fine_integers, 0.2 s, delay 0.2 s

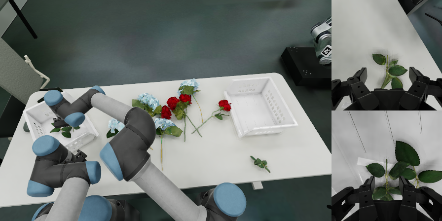R 503 504 47, 11 17 -98, -27 95 13, 44. L 205 390 100, 0 1 -100, -82 57 0, 76. Camera -99 -19 976, 57 -4 -82, -9 -100 -2
50315,50358,4706,-3911,29740,2295,4362,20476,38966,9957,-14520,27809,111,7587

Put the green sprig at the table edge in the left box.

48691,44945,13984,-4492,29731,2217,4546,20469,38628,2720,-14518,27792,99,7593
